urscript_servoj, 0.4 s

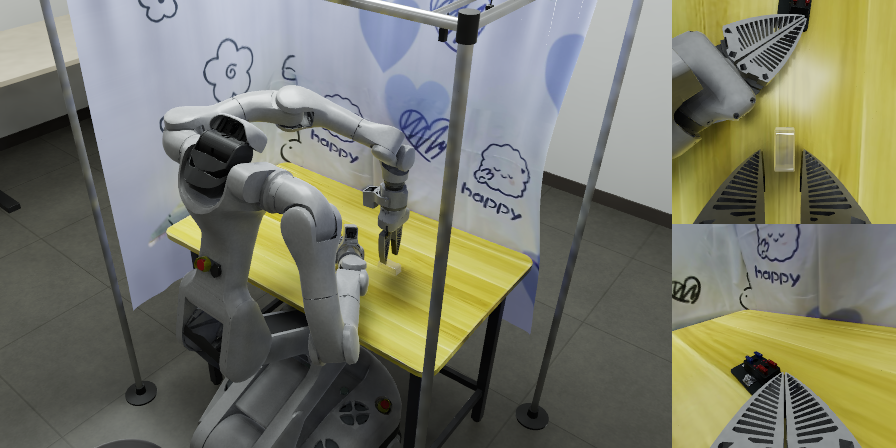R joints -89 -24 -25 -118 15 -21 10, 466 68 19, 68 65 -34, 66 -74 -10, 0. L joints -27 -12 112 -64 116 -66 41, 454 -118 58, -1 0 -100, 100 3 -1, 50. Camera -849 -995 1239, 63 53 -56, 64 -77 0
servoj([-1.5475, -0.4269, -0.4419, -2.0631, 0.2546, -0.3646, 0.1726]) # right
rq_move(255) # right
servoj([-0.4698, -0.2048, 1.9544, -1.1212, 2.0251, -1.1561, 0.7185]) # left
rq_move(149) # left

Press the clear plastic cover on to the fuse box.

servoj([-0.4606, -0.2237, 1.9692, -1.1023, 2.0396, -1.1408, 0.7195]) # left
rq_move(145) # left
